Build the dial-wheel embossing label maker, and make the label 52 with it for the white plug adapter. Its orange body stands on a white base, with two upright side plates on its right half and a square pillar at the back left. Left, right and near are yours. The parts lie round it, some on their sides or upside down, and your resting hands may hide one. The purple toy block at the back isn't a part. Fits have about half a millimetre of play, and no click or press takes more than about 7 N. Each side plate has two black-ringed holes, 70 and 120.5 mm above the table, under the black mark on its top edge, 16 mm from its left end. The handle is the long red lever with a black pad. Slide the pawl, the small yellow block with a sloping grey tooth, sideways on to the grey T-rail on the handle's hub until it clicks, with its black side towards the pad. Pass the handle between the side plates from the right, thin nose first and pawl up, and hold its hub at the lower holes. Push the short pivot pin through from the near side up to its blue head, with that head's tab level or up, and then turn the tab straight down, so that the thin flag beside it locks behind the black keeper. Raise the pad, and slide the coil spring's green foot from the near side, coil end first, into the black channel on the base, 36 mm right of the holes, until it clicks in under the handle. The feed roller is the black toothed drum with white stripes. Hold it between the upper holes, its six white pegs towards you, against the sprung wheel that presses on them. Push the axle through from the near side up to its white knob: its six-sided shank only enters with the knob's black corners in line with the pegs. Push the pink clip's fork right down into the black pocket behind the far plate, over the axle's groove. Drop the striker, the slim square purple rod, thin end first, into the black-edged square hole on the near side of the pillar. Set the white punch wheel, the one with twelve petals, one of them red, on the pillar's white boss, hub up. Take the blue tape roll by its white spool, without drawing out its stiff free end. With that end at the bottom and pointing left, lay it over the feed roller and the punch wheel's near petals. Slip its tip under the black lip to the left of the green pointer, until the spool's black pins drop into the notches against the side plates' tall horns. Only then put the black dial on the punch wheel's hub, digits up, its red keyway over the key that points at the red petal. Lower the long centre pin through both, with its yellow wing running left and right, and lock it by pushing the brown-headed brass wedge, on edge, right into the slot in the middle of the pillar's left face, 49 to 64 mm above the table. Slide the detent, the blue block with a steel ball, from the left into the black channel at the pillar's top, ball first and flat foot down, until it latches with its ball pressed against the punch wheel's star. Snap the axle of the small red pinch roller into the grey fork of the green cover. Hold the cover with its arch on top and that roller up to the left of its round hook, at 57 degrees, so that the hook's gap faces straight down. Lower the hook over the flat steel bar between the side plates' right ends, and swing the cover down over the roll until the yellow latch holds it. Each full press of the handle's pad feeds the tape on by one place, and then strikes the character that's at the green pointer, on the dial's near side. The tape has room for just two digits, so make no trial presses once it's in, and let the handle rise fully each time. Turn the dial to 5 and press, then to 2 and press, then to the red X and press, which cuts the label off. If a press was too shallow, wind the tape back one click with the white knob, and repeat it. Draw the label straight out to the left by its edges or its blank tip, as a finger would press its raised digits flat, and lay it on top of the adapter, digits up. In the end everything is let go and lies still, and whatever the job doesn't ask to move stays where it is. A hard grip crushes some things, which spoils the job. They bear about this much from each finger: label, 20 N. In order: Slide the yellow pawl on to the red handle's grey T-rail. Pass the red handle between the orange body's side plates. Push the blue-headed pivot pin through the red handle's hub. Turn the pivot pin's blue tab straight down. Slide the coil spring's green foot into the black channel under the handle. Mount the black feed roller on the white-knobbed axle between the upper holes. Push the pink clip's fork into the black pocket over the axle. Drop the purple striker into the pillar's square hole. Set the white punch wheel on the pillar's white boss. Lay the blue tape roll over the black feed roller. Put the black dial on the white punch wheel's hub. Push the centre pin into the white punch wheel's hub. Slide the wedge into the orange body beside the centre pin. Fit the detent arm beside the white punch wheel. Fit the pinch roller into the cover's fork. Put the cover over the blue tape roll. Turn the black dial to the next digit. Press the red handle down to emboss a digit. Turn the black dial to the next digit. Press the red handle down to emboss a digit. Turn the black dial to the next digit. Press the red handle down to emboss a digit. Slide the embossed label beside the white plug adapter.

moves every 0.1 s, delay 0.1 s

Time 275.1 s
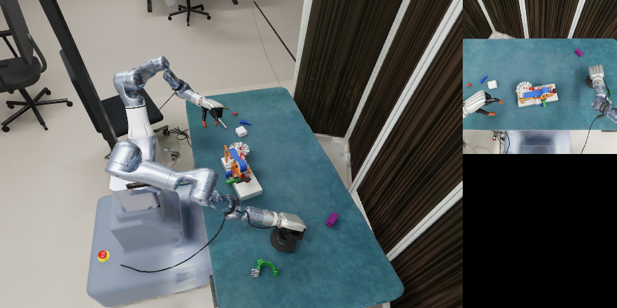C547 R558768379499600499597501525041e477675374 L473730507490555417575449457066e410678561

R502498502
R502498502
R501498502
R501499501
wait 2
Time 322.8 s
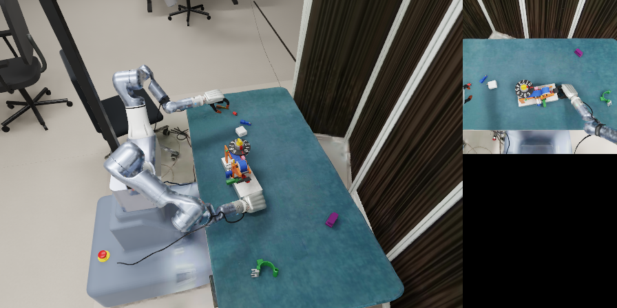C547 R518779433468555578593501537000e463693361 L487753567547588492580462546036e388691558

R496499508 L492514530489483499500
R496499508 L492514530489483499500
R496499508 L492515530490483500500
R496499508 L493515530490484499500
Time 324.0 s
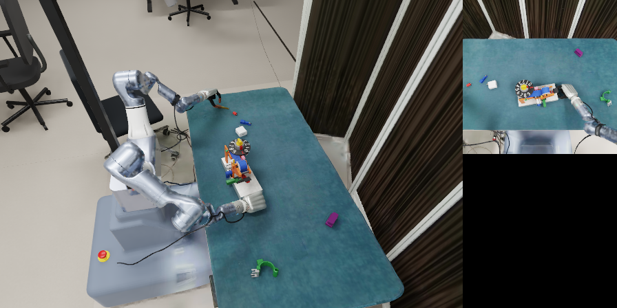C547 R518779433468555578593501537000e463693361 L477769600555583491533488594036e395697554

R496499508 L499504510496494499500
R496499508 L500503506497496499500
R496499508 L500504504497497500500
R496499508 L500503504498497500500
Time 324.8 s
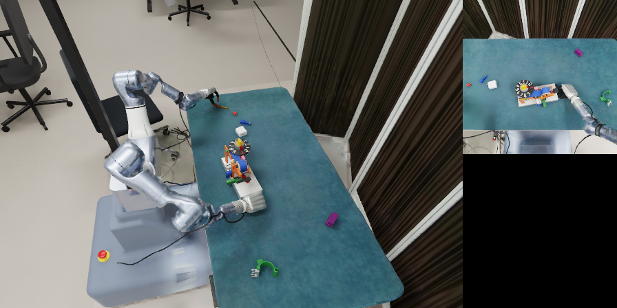C547 R518779433468555578593501537000e463693361 L476772606557582492521494598036e398697554

R496499508 L502501501
R496499508
R496499508 L502500499
R496499508
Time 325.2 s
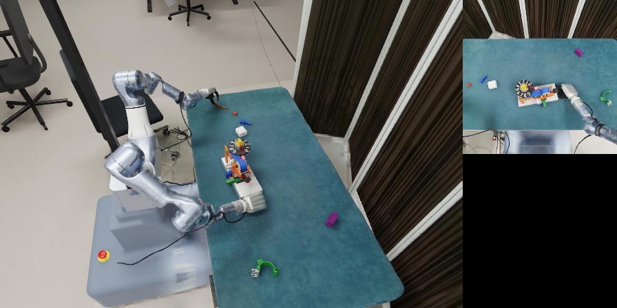C547 R518779433468555578593501537000e463693361 L476772606557582492521495598036e399698554

R496499508
R496499508
R496499508
R496499508
R496499508
R495499509 L501507500
R493498509 L503513500
R493498509 L503509498
R492498510 L503507498
R492498511 L502508500
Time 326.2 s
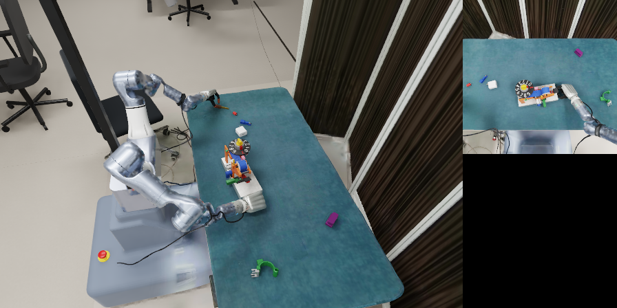C547 R518779433469555577593501537000e463693361 L477776606557582492521495598036e401699552

R492498511 L502507498
R491498512502498501500 L503506498
R491498513502498501500 L502506500
R491498514503498501500 L502507499
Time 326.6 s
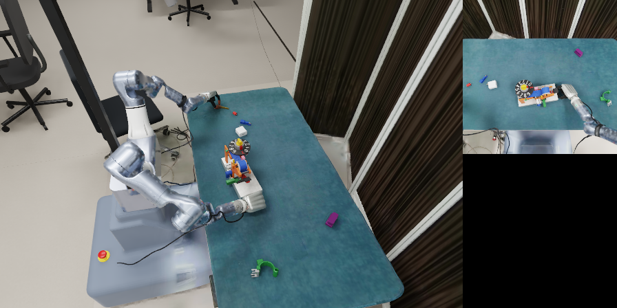C547 R518779433470556577593500536000e463693361 L478778606557582492521495598036e402701551

R490498515503498501500 L502504499500500500486
R489498516502498501500 L501501499500500500486
R490498515502498501500 L500499500500500500494
R490498515503498502500
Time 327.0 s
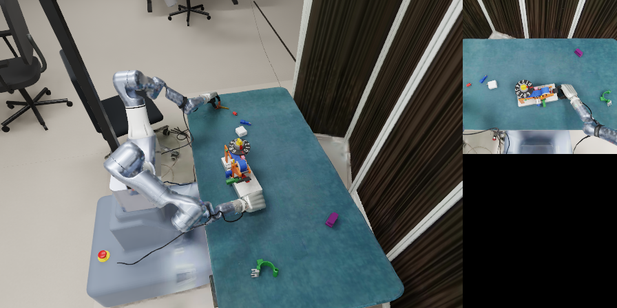C547 R518779434470556577593500536000e463694361 L478780606557582492521495598022e403702550

R490498514503497502500
R490498514503497501500
R491499513502497501500
R493499510 L499500501500500500481
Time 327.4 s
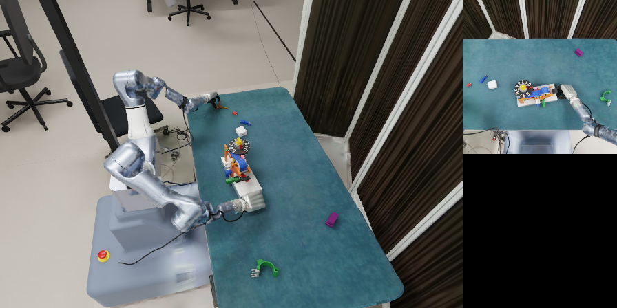C547 R518778435470555578593500536000e463694361 L478780606557582492521495598022e403702550

R494499507 L500500500500500500481
R494499507 L500500500500500500491
R494499508 L500500500500500500491
R494499508 L500500500500500500491
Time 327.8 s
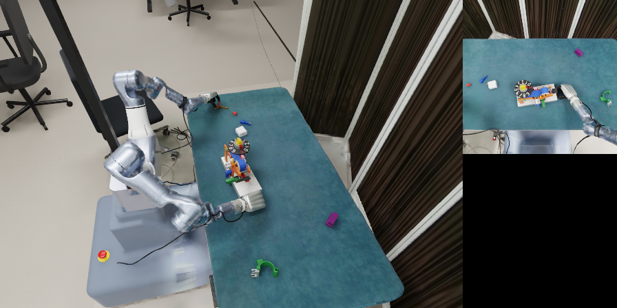C547 R518778435469554578593500536000e463694361 L478780606557582492521495598014e403701551

R494499508
R494499508
R494499508
R494499508
R494499508
R494499508 L501487497
R494499508 L501474495500502500491
R494499508 L502478485499506499491
R494499508 L502489474499508499491
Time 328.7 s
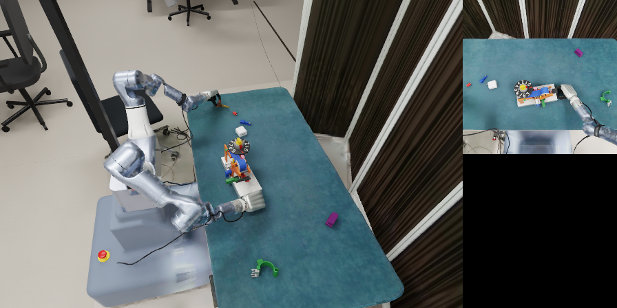C547 R518778435469554578593500536000e463694361 L479772602557581489525496597014e400698553

R494499508 L504496469499510500491
R494499508 L505497470499510500491
R494499508 L504497469499510499491
R494499508 L505498466499511499491
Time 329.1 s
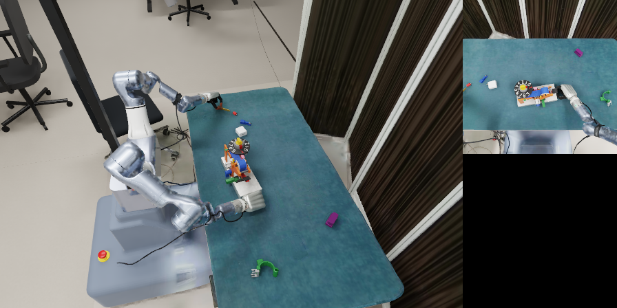C547 R518778435469554578593500536000e463694361 L481771590556581480537497593014e395697555

R494499508 L505498467499511500491
R494499508 L506498466498511499491
R494499508 L506498466498511499491
R494499508 L505498466499511500491
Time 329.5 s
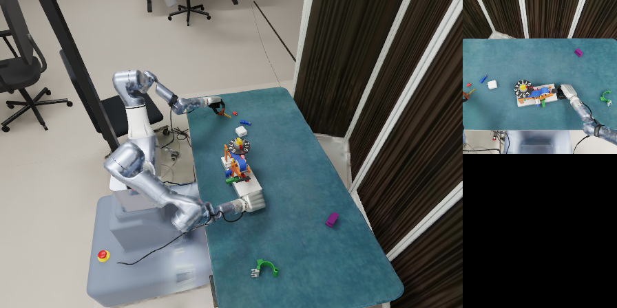C547 R518778435469554578593500536000e463694361 L484770574552579468553499585014e392696555

R494499508 L506498466499512499491
R494499508 L506498466499512499491
R494499508 L506499466499511500491e504495503
R494499508 L507498465498511499491e506496503
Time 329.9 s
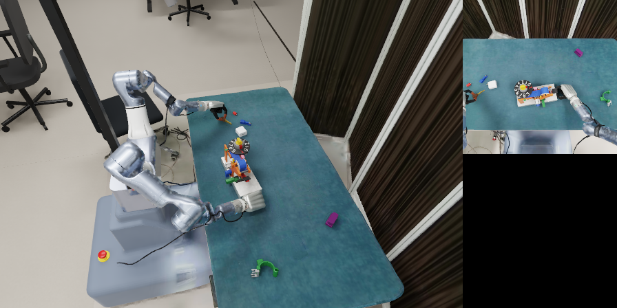C547 R518778435469554578593500536000e463694361 L487770560547578459566500575014e391695555

R494499508 L507497465499511499491
R494499508 L506498465499512499491
R494499508 L507498464498512499491
R494499508 L507498464498512499491
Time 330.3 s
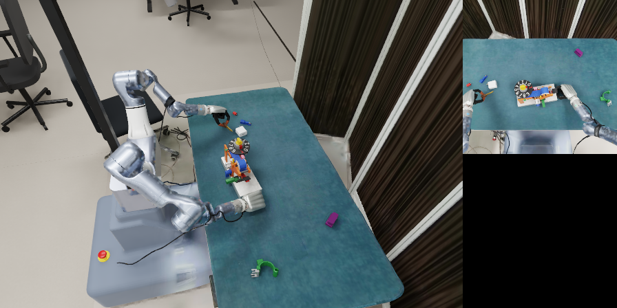C547 R518778435469554578593500536000e463694361 L489769546541576450577500564014e393695556

R494499508 L507497464499512499491
R494499508 L507498463499511499491
R494499508 L507498463498511499491
R494499508 L507498463498512500491
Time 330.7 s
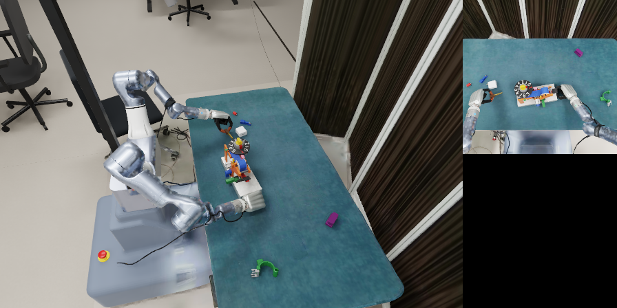C547 R518778435469554578593500537000e463694361 L492768531533575443586500550014e396695556

R494499508 L507498463498511500491
R494499508 L507498466498510499491
R494499508 L507500470499507499491
R494499508 L507502475500504500491e517505495
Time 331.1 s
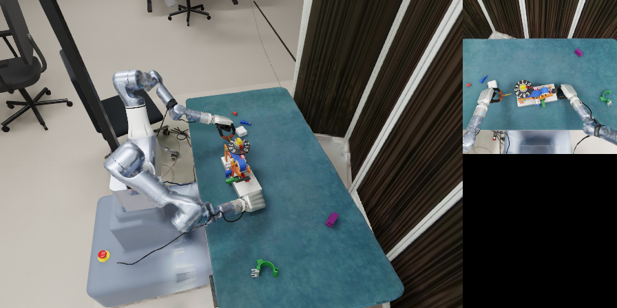C547 R518778435469554578593500537000e463694361 L495767518526574437592500538014e400696555

R494499508 L506502480e515504495
R494499508 L505502486
R494499508 L505502488
R494499508 L504502489
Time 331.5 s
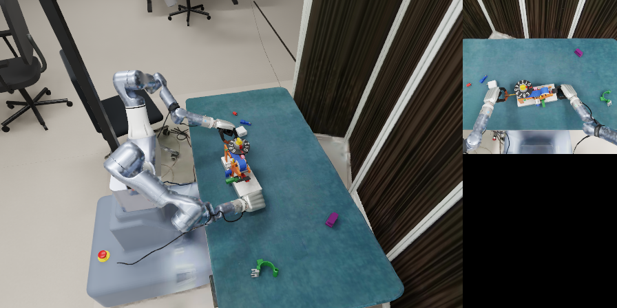C547 R518778435469554578593500537000e463694361 L497768512525574437593501537014e405698553

R494499508 L502501493
R494499508 L502502495
R494499508 L503502495
R494499508 L503501492
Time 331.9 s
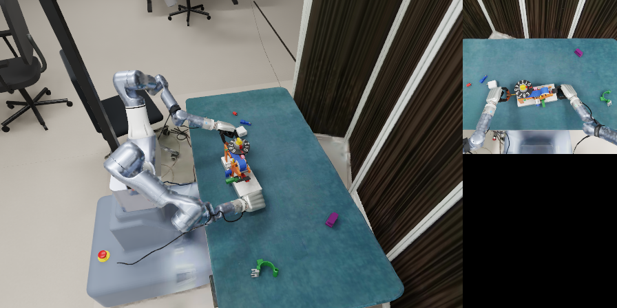C547 R518778435469554578593500537000e463694361 L499768508524574437593501537014e407700551

R494499508 L503501493
R494499508 L503501493
R494499508 L502501496
R494499508 L501500498
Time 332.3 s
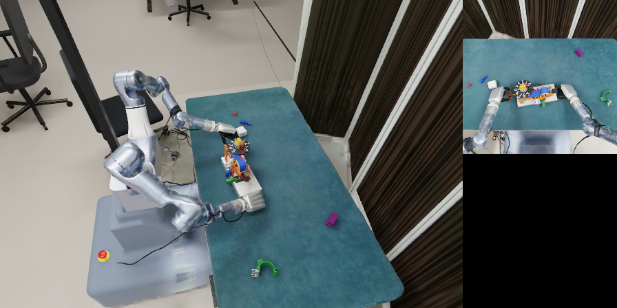C547 R518778435469554578593500537000e463694361 L499769506524574437593501537014e408701550

R494499508
R494499508
R494499508
R494499508
R494499508
R494499508
R494499508
R494499508 L500500498
R494499508 L501500496
R494499508 L501500496
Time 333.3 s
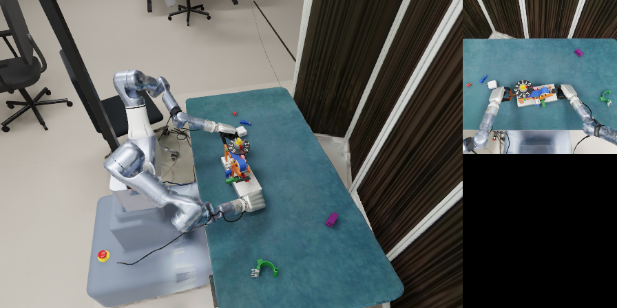C547 R518778435469554578593500537000e463694361 L500769505524574437593501537014e409701549

R494499508 L501500496
R494499508 L501500497
R494499508 L502500496
R494499508 L502500497
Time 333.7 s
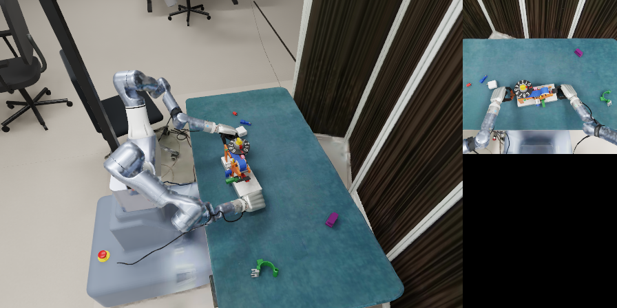C547 R518778435469554578593500537000e463694361 L500769504524574437593501537014e410702548

R494499508 L501500497
R494499508 L501501497
R494499508 L501500497
R494499508 L501500496
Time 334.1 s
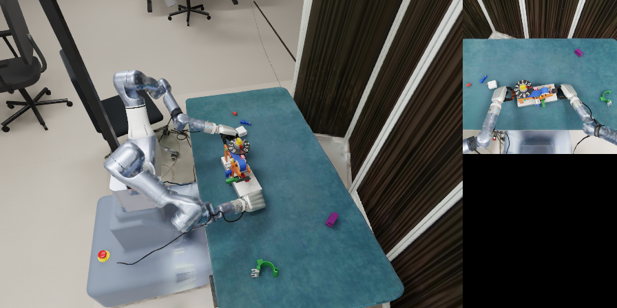C547 R518778435469554578593500537000e463694361 L501769503524574437593501537014e410703548

R494499508 L502500496
R494499508 L502500496
R494499508 L501500496
R494499508 L501500496
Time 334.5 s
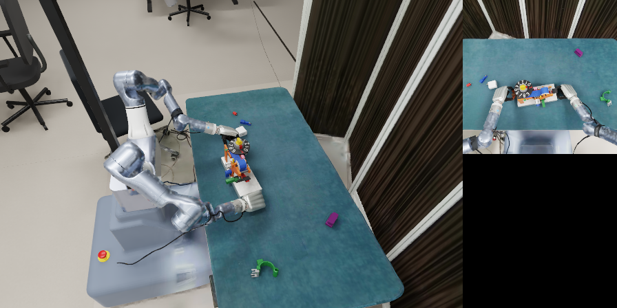C547 R518778435469554578593500537000e463694361 L501769501525574437593501537014e411703547

R494499508 L501500495
R494499508 L500500500
R494499508 L500500500
R494499508
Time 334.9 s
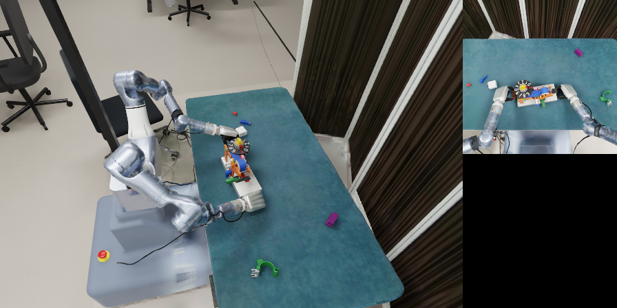C547 R518778435469554578593500537000e463694361 L502769501524574437593501537014e412703546

R494499508
R494499508
R494499508 L499499501
R494499508 L498498502
R494499508 L500500500
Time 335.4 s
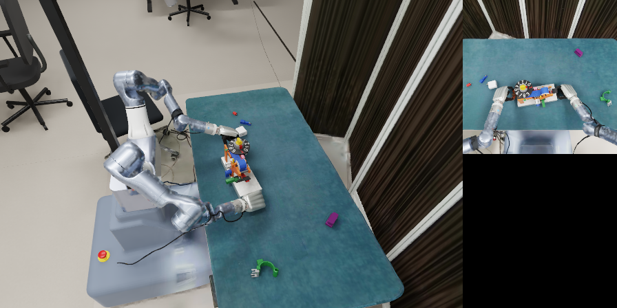C547 R517778435469554578593500537000e463694361 L501769501524574437593501537014e411703547

R494499508 L500500500
R494499508
R494499508
R494499508
R494499508 L499501502
R494499508 L498501503
R494499508 L498499503
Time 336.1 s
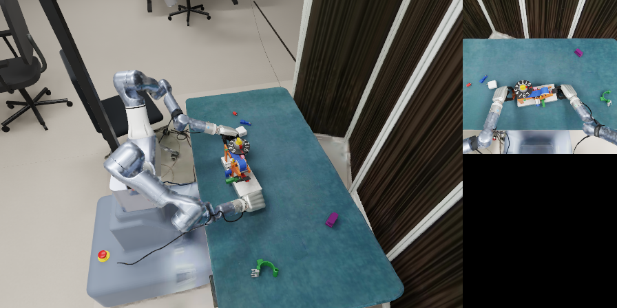C547 R517778435469554578593500537000e463694361 L501769501525573437593501537014e411703547

R494499508 L498498502
R494499508 L499499499
R494499508 L501499497
R494499508 L501499495
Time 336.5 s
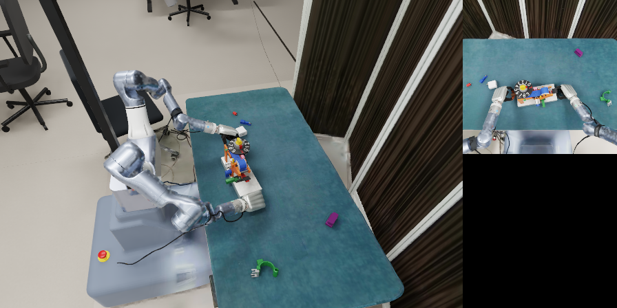C547 R517778435469554578593500537000e463694361 L501768502525574437593501537014e411703548

R494499508 L501500495
R494499508 L502500493
R494499508 L502500491
R494499508 L502500491
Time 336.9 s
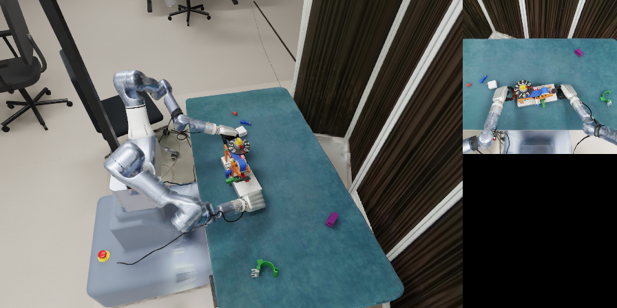C547 R517778435469554578593500537000e463694361 L501768501525574438593501538014e412703547

R494499508 L500500500500500500491
R494499508 L500500500
R494499508
R494499508
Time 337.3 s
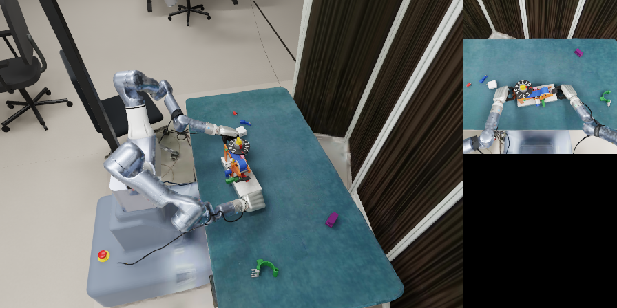C547 R517778435469554578593500537000e463694361 L502769500525574438593501538014e412703546

R495499508
R495499508 L500499498
R494499508 L500499497499501500491
R494499508 L501499496
R494499508 L501499495
R494499508 L501499494
R495499508 L500500500500500500491
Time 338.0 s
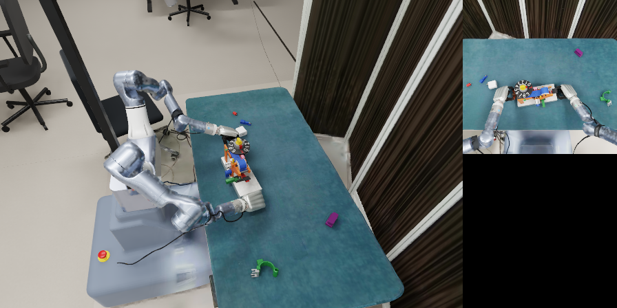C547 R517778435469554578593500537000e463694361 L502769500525574438593501538014e412703546

R495499508
R494499508
R494499508
R494499508 L501499496
R495499508 L502499493499501499491
R495499508 L500500500500500500491
R494499508 L500500500
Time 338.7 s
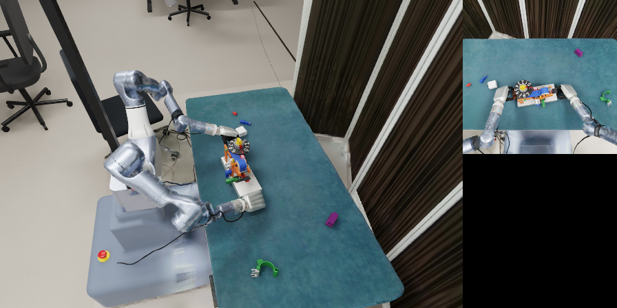C547 R517778435469554578593500537000e463694361 L502769500525574438593501538014e412704546

R494499508
R495499508
R495499508
R494499508 L500499498499501499491
R494499508 L500499497
R495499508 L500499496
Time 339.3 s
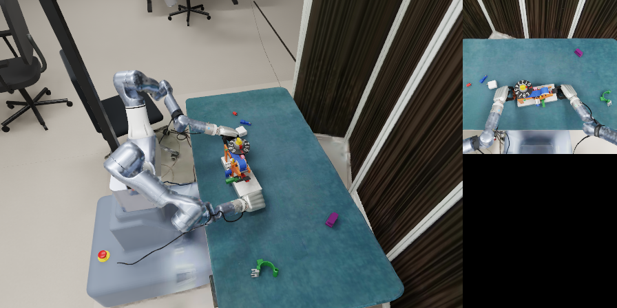C547 R517778435469554578593500537000e463694361 L502769500525574437593500537014e412704546

R495499508 L501499495
R494499508 L501499494
R494499508 L501500493
R495499508 L501500493
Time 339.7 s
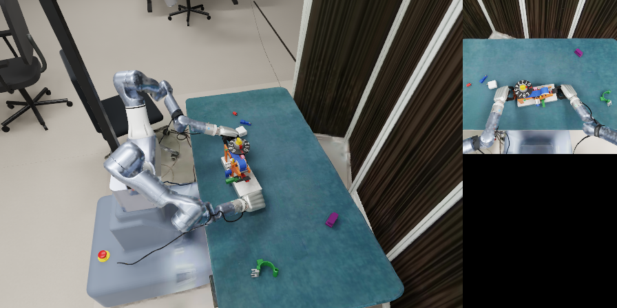C547 R517778435469554578593500537000e463694361 L502769500525574438593500538014e412704546

R495499508 L502499493
R494499508 L502499493
R494499508 L500500500500500500491
R495499508
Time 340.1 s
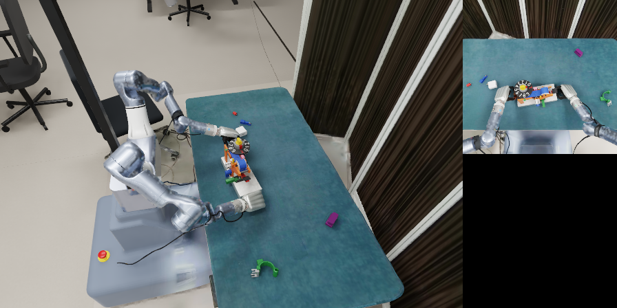C547 R517778435469554578593500537000e463694361 L502769499525574438593500538014e413704545

R495499508
R494499508
R494499508
R495499508 L501499496
R495499508 L502499493499501500491
R494499508 L502499492
R494499508 L500500500500500500491
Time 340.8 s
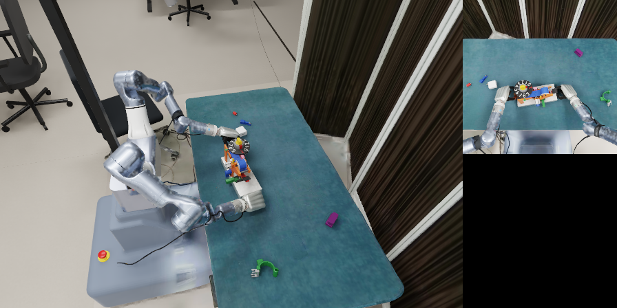C547 R517778435469554578593500537000e463694361 L502769499525574438593501538014e413704545

R495499508
R495499508
R494499508
R494499508 L500499497
R495499508 L500499496499501500491
R495499508 L500499496
R494499508 L501500495
R494499508 L501500494
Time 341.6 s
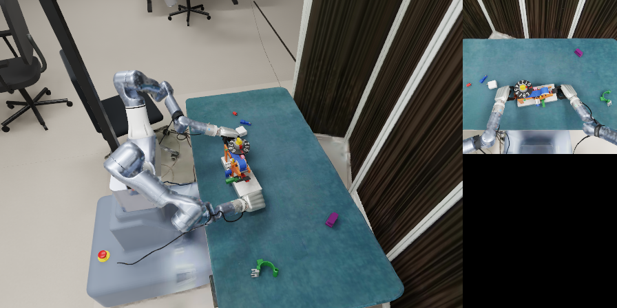C547 R517778435469554578593500537000e463694361 L503769498525574438593501538014e413704545

R495499508 L500500500
R495499508 L500500500500500500491
R494499508
R494499508
R495499508
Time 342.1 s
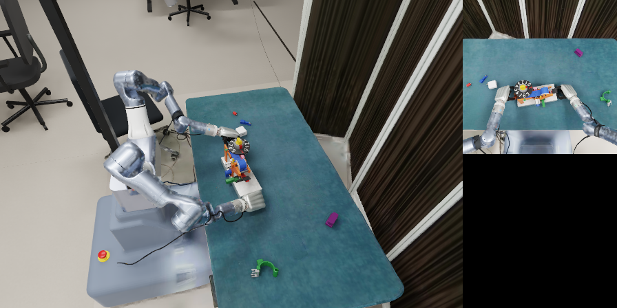C547 R517778435469554578593500537000e463694361 L503769498525574437593501538014e413704545

R495499508 L501500497
R494499508 L502500494499501500491
R494499508 L502500493
R495499508 L500500500500500500491
